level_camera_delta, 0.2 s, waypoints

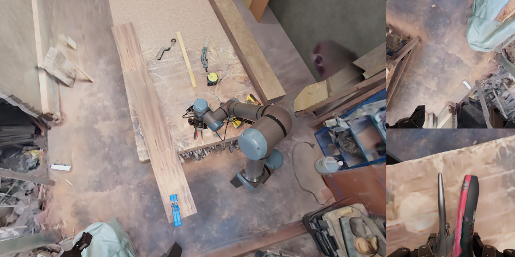R 38 1378 529, -1 100 0, -100 -1 0, 53. L -459 968 -123, -33 88 34, -70 2 -71, 88. Camera 1397, 0 94 35, 100 0 0

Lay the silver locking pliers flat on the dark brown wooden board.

R501500509501500499511
